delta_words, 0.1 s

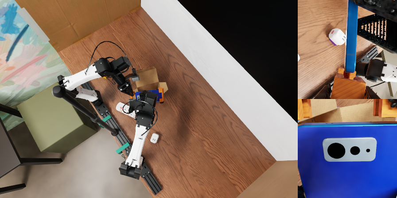R -6 1042 341, -9 72 69, -9 -70 71, 76. L -88 1028 365, 56 62 -54, 12 -71 -69, 23. Camera 1349, 1 95 31, 100 -1 0

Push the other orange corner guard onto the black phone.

R close 41 L right 2 up 1 near 3 cw 1 close 23
